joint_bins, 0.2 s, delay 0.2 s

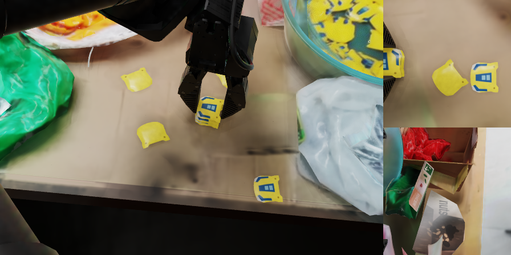R joints 3 -10 -34 -149 -7 66 43, 486 -338 286, 94 26 -24, 27 -96 1, 108. L joints 95 144 80 -86 147 46 61, 466 109 29, 8 0 -100, -24 -97 -2, 36. Camera -10 199 702, 54 -7 -84, -4 -100 6

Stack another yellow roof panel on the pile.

128 128 128 128 128 128 128 255 128 128 128 128 128 128 128 59
